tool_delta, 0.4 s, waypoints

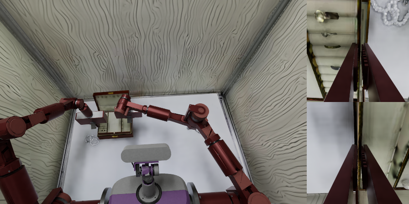R -163 1038 445, -5 100 3, -100 -5 -8, 4. L -373 1033 401, 0 100 0, -100 0 -8, 3. Camera 1142, -1 87 49, 100 1 0

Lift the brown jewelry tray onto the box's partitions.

R498503500500500500496 L499504500500500501497
